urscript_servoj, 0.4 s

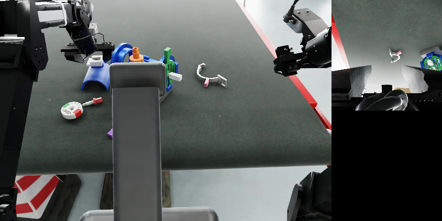R joints -23 70 56 -41 -24 -31, 315 -308 203, 62 16 -77, -26 96 -1, 59. L joints -4 147 129 -42 -2 -3, 612 209 64, 50 0 -86, 2 100 1, 72. Camera -163 -18 507, 75 -2 -66, -3 -100 -1
servoj([-0.4039, 1.2154, 0.9750, -0.7149, -0.4171, -0.5398]) # right
rq_move(77) # right
servoj([-0.0727, 2.5677, 2.2501, -0.7249, -0.0426, -0.0465]) # left
rq_move(40) # left

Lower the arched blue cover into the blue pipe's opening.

rq_move(75) # right
servoj([-0.0719, 2.5906, 2.2812, -0.7393, -0.0411, -0.0492]) # left
rq_move(222) # left
